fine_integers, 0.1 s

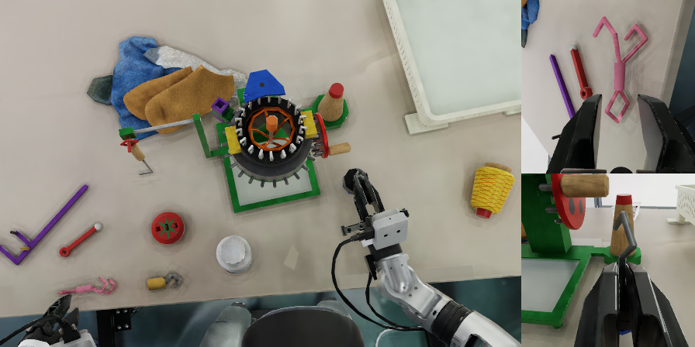R 300 -131 82, 96 26 2, 26 -96 0, 5. L 118 343 47, 72 -22 -65, -69 -16 -71, 26. Camera 90 39 927, 26 -1 -96, -4 -100 0
30032,-13149,8157,-20582,-2811,-21003,500,11839,34303,4669,-18680,17558,-10569,2631

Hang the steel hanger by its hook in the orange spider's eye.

29933,-8623,8653,-20712,-2536,-21481,0,11849,34303,4671,-18662,17541,-10586,2732
